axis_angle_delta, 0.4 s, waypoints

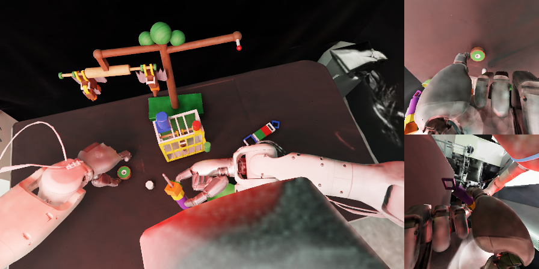R 276 60 149, -57 80 -17, -74 -42 52, 22, tips -42 -82 196, -40 -112 197, -23 -78 100, -3 -80 92, 15 -86 82. L 432 232 47, 0 0 -100, 86 -51 0, 56, tips -50 70 198, -49 136 198, -19 78 98, 0 79 93, 19 85 82. Camera 190 34 806, 35 -10 -93, -27 -96 0

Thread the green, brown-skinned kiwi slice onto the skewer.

right position: 0.0 0.0 0.0; gripper: 0.0; thumb: 0.0 0.1 0.0; index: 0.0 0.0 0.0
left position: -0.2 0.1 -3.0; rotation: 0.22 0.59 -0.78 0.1; gripper: 5.9; thumb: 0.0 0.0 0.0; index: 0.0 -0.1 0.0
